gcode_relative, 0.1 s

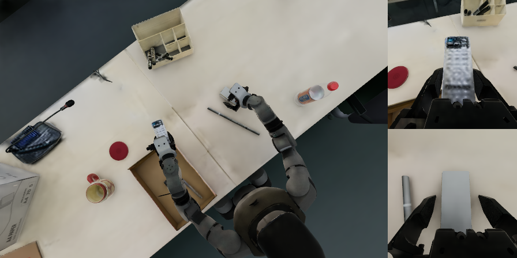R 399 -231 15, 62 15 -77, 24 -97 0, 81. L 437 119 116, 77 -21 -60, -28 -96 -3, 48. Camera 345 27 901, 4 -3 -100, -62 -79 0

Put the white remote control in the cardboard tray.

T1 G91 G1 X0.0 Y0.0 Z0.0 A0.0 B0.0 C0.0 S82.1
T2 G91 G1 X-14.5 Y21.2 Z-2.6 A0.6 B0.0 C-1.7 S3.8
